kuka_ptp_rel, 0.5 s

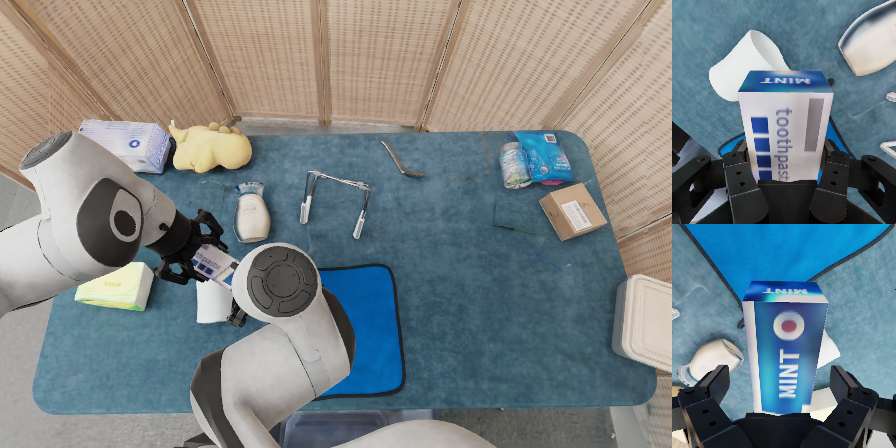R joints 10 -1 38 -141 17 160 103, 364 167 214, 15 32 -93, -91 42 0, 85. L joints -7 -9 15 -144 -17 123 -90, 407 260 201, -14 -31 -94, 90 -43 1, 53. Camera 241 -3 866, 36 4 -93, 7 -100 -2

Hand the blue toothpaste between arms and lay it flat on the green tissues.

R: PTP_REL {A1 0.03, A2 -0.02, A3 -0.09, A4 -0.03, A5 0.25, A6 -0.05, A7 -0.23}
R: GRIP(84.6)
L: PTP_REL {A1 -0.04, A2 0.09, A3 0.26, A4 0.09, A5 -0.34, A6 -0.30, A7 0.64}
L: GRIP(13.2)
